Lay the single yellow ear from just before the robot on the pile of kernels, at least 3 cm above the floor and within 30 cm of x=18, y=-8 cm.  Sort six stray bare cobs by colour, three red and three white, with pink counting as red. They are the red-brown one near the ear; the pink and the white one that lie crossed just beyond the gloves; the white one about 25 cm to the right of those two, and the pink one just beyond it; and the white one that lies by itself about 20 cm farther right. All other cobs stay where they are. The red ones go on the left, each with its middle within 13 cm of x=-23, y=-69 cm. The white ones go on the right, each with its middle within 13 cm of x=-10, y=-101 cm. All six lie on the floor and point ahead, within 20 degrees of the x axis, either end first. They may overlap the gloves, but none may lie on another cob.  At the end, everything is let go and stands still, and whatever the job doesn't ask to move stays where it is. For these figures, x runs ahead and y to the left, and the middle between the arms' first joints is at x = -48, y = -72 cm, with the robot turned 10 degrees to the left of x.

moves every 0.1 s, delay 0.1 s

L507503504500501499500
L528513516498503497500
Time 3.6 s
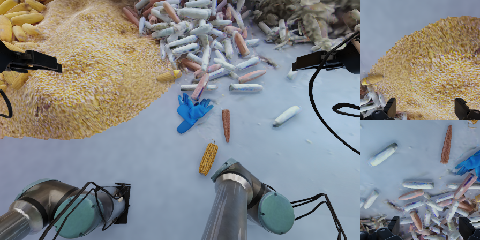C568 R585582318502586551400503499088 L405585318501588548400502499088

L561529531496507494500
L602549543492512491500
L592544537493511492500
L625561536490514491500
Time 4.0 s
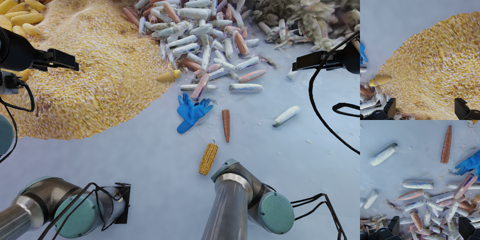C568 R585582318502586551400503499088 L420593326508589544400507505088

L597548523492511493500
L632567516489514491500
L604554508491511493500
L640575495487514492500
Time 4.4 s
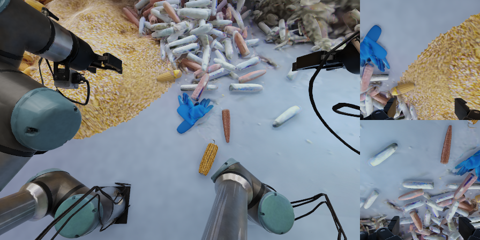C568 R585582318502586551400503499088 L447606332518591536402514514088

L610560491490511494500
L642581471486515494500
L609564472489512496500
L635584447485515496500
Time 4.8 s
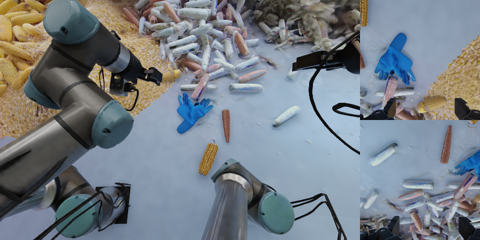C568 R585582318502586551400503499088 L477622329527593525405521523088

L602566455488511497500
L620583428485514498500
L589564441488511499500
L600579417486513500500
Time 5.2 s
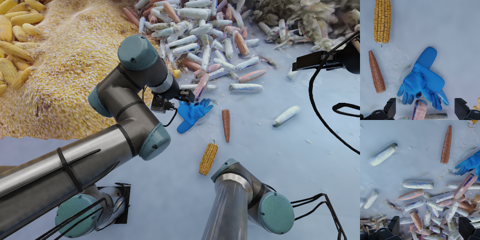C568 R585582318502586551400503499088 L505640316531595511408526530088

L573560433489510500500
L577571414487511501500
L555553433490509501500
L555559421489509502500
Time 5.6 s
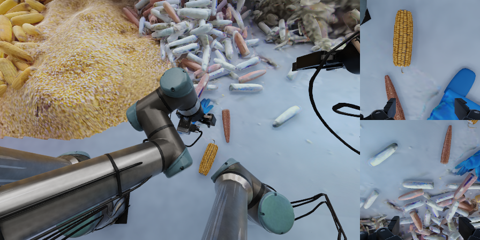C568 R585582318502586551400503499088 L524656298531595499411529535088

L548556421490509502500
L538549430491508502500
L526535448494506502500
L515522467496504501500
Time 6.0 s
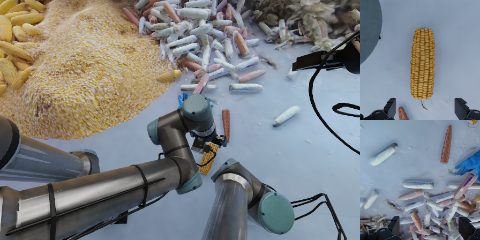C568 R585582318502586551400503499088 L534668281529595489413531539088

L508512482498502501500
L504506491
L502503496
L501502498
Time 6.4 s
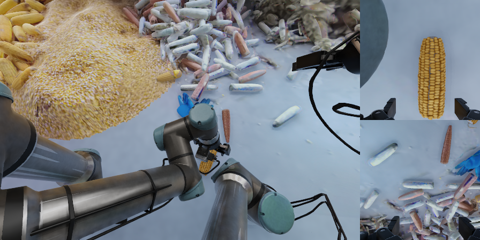C568 R585582318502586551400503499088 L536671277528595487414531540088

hold
hold
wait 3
L499505500500500500493
L499511500500501500493
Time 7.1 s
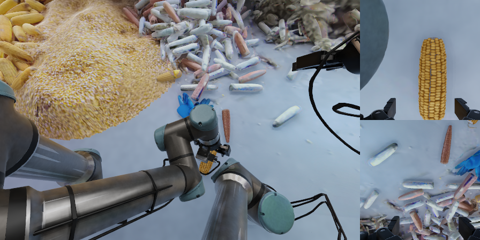C568 R585582318502586551400503499088 L536671276528595487414531540088

L498517501500501500493
L498519501
L498522501
L499523501
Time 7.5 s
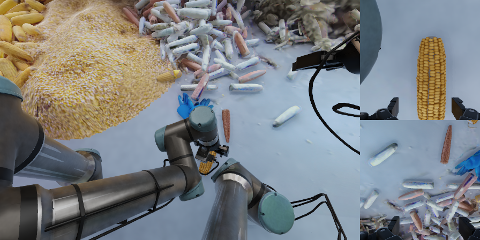C568 R585582318502586551400503499088 L536675276528595487414531541081

L499524501
L499523501
L499519501
L499515501
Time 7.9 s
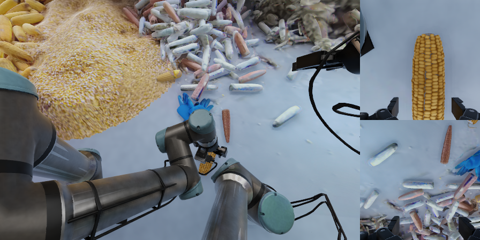C568 R585582318502586551400503499088 L536681276528595487414531541081

L499510501500500500460
L499507500500500500460
L499504500500500500460
L499502500
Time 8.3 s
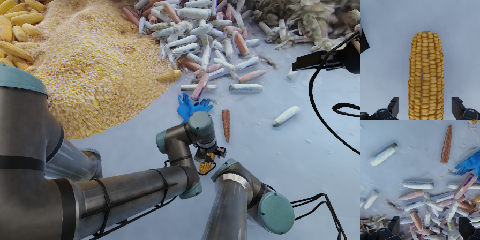C568 R585582318502586551400503499088 L536683276528595487414531541068

L499501500500500500460
L500501501500500500460
L499479501500500500460
L499458501500500500460
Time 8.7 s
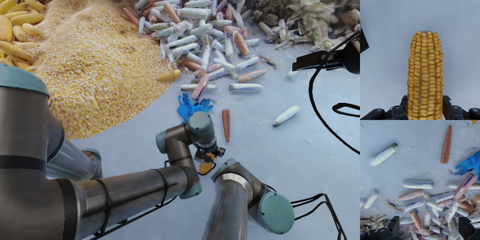C568 R585582318502586551400503499088 L536683276528595487414531541053

L489437506501492501460
L480421511502485502490
L462421520502478503490
L466439518502480503490
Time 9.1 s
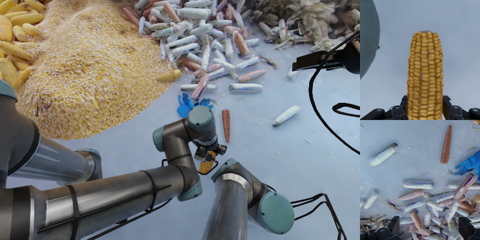C568 R585582318502586551400503499088 L533669278527596489411529535053

L454445523502478503490
L446449526502476504490
L437448531502473505490
L447460525502478504490
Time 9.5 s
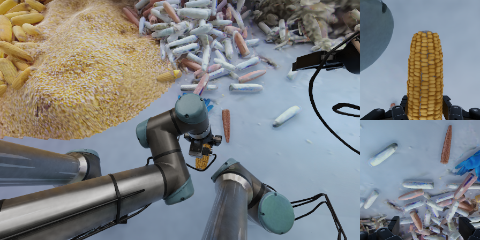C568 R585582318502586551400503499088 L522655284526597496405526518053

L443459527502477504490
L440456528502476504490
L433451532501473505490
L447460526501478504490
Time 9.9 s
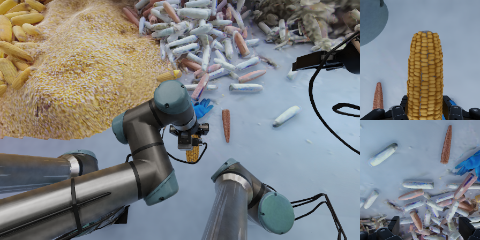C568 R585582318502586551400503499088 L507645290522597502403522499053

L443458527501477504490
L440456528501476504490
L434451531501473505490
L446460525500478504490
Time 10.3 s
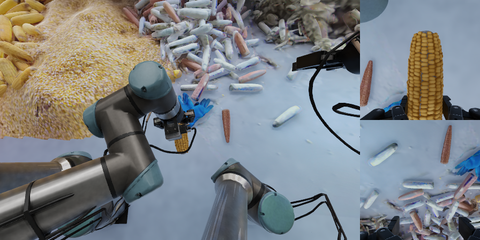C568 R585582318502586551400503499088 L493636297518598506404519480053

L462471518500484503490
L477482510500491501490
L488490505500495501490
L494494503
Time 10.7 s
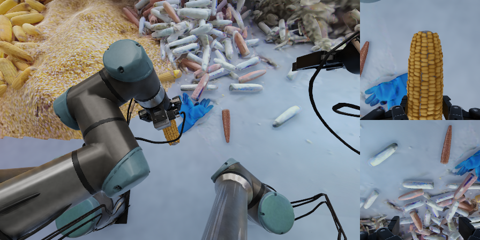C568 R585582318502586551400503499088 L485629301514599508407516468053

L497496502
L499497501
L500498501
hold
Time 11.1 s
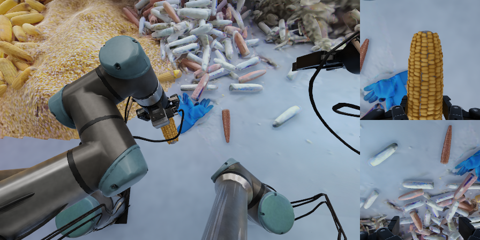C568 R585582318502586551400503499088 L484628302514599508407516466053

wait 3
L499501503
L494500513500497500490
L485499529500494501490
L473498549500489502490
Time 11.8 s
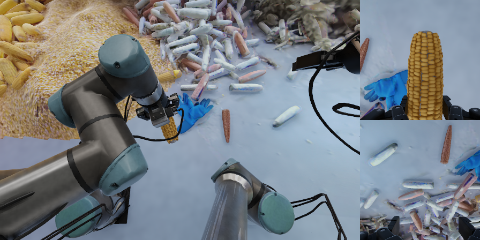C568 R585582318502586551400503499088 L483628303514599509408516465053

L457497568500484503490
L439498586500480504490
L418500599500476505490
L430501579500480504490
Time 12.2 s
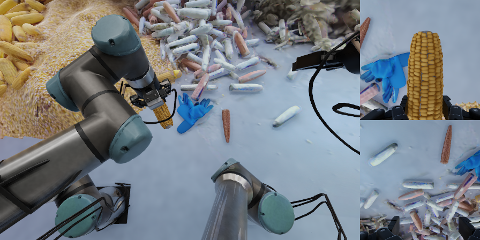C568 R585582318502586551400503499088 L473627321510599511413514453053

L413503584499478504490
L394506587498476504490
L411506569498481503490
L388509573498478504490
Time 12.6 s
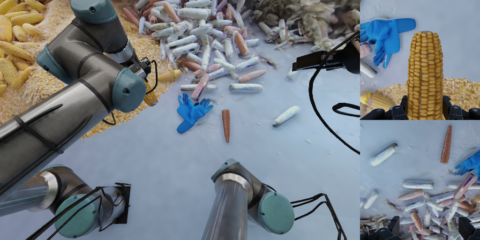C568 R585582318502586551400503499088 L452628342504599511423511438053

L414508551498484503490
L389512555498480504490
L364516553497477504490
L385514542498481503490
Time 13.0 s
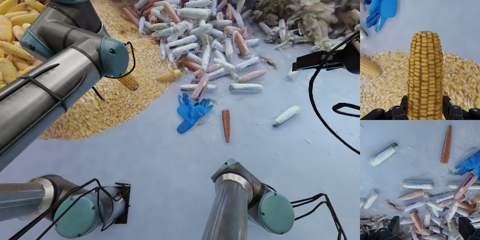C568 R585582318502586551400503499088 L428630356500599510433508426053

L364517538497479503490
L399513524498485502490
L381517520497483502490
L368520513497481502490
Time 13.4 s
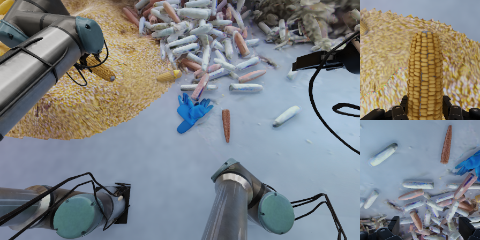C568 R585582318502586551400503499088 L399634365496600508445505416053

L392517508497485501490
L385519502497484501490
L390519495497485501490
L398518492497486501490
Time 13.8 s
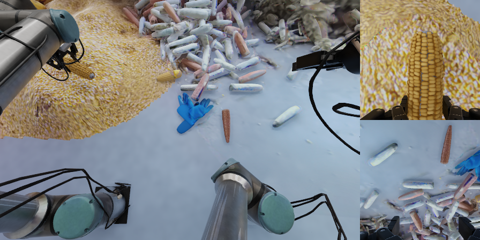C568 R585582318502586551400503499088 L371638367494600505457502410053

L418515491497489501490
L444511492498492500490
L467507494499495500490
L482504496
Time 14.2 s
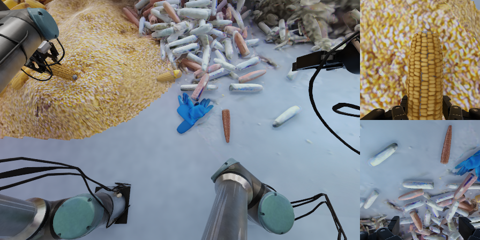C568 R585582318502586551400503499088 L353641366493600503465500406053

L491502498
L496501499
hold
hold
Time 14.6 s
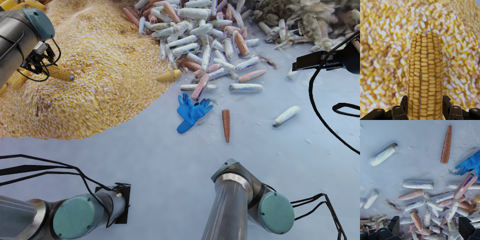C568 R585582318502586551400503499088 L350641365493600503466500406053

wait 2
L501506501
L501512501
L501513501499501500490
L502514499
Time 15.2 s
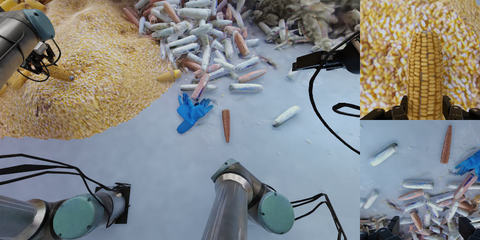C568 R585582318502586551400503499088 L350643366493600503467500406053

L502512499
L501509499499501500520
L501507499500501500520
L501505500500500500520
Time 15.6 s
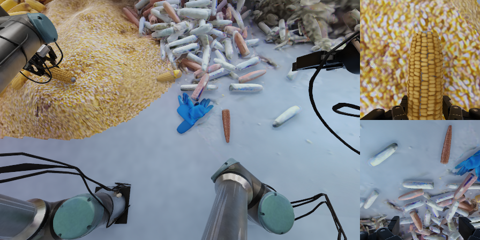C568 R585582318502586551400503499088 L350645366493600502466500406053

L501504500500500500520
L501481499500500500517
L501459499
L501435499500500500515
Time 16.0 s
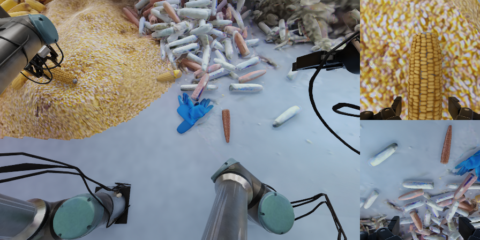C568 R585582318502586551400503499088 L350644365493600502466500406073

L501415500500500500515
L501430500500500500515
L501424500500500500515
L502420499
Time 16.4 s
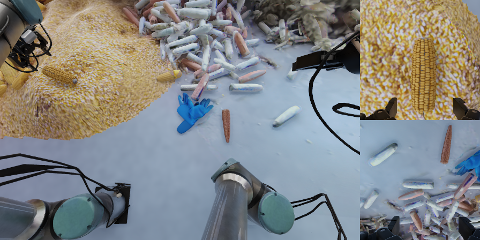C568 R585582318502586551400503499088 L350627366493600502466500406088

L502436499
L502453499
L502472499
L501485500
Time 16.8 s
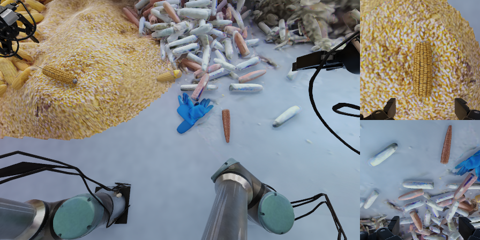C568 R585582318502586551400503499088 L350613366493600502466500406088

L501493500
hold
L500503500
L500505500
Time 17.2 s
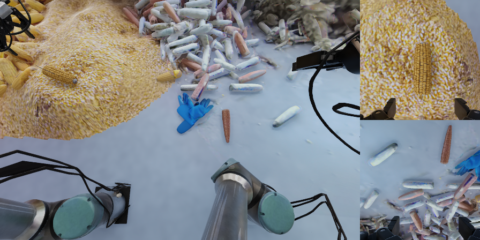C568 R585582318502586551400503499088 L351610366493600502466500406088

L500505500
L500505500
L500504500
L500502500
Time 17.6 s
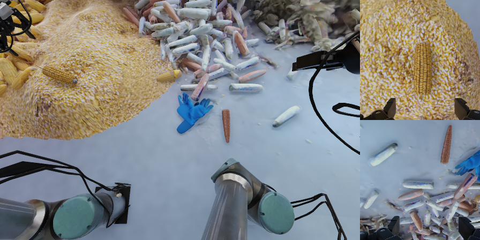C568 R585582318502586551400503499088 L351611366493600502466500406088

hold
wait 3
R500512504498500501500
R499545515492501504500
R493594526484502507500
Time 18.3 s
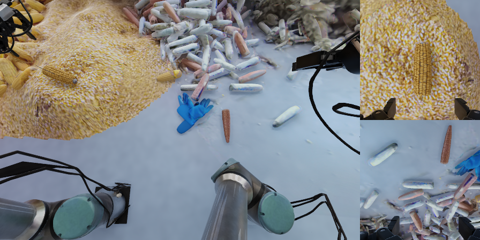C568 R585584319501586550400502499088 L351611365493600502466500406088

R479649532475503509500
R479632526478502507500
R480601517483502505500
R465624506479502503500
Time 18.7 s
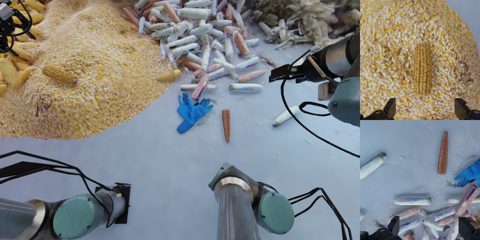C568 R582613326496594535400495501088 L351611366493600502466500406088

R449652491474502501500
R454632489478502500500
R464601488483501499500
R458606474482501497500
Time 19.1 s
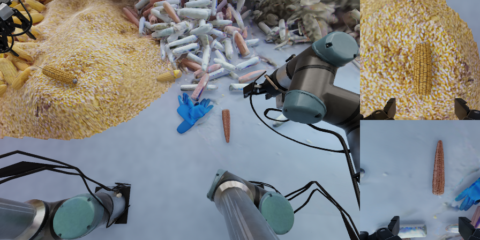C568 R572643326495598517400494503088 L351611366493600502466500406088

R456607463482500495500
R463588466485500495500
R468575467487500495500
R480548476492500496500
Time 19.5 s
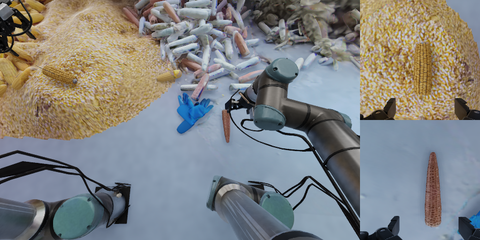C568 R563666319498600504400498504088 L351611366493600502466500406088

R488529485495500498500
R494516491497500499500
R497508496
R499504498
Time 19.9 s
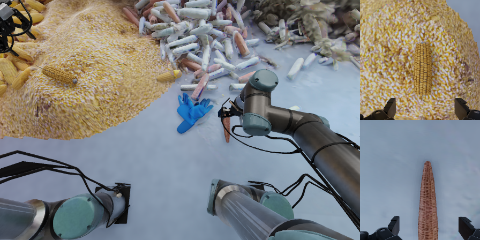C568 R560673315500600500400500504088 L351611366493600502466500406088

R499502499
hold
hold
hold
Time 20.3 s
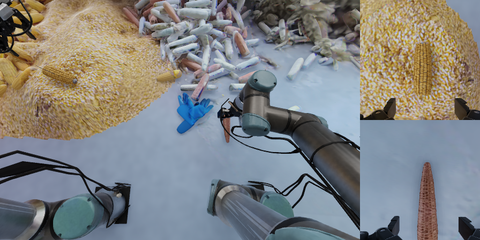C568 R560673315500600500400500504088 L351611366493600502466500406088

hold
R500505500500500500475
R500511501500500500475
R500517501500499499475
R499521501
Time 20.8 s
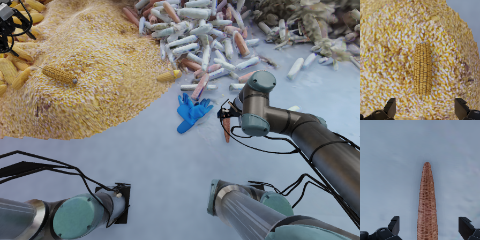C568 R560675315500600500400500504075 L351611366493600502466500406088

R499518501500499499488
R499519500
R500520500
R500522500
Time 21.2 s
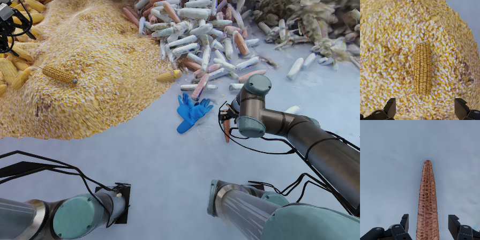C568 R560679315501600500400501503062 L351611366493600502466500406088

R500523500
R500519500
R500515500
R500511500
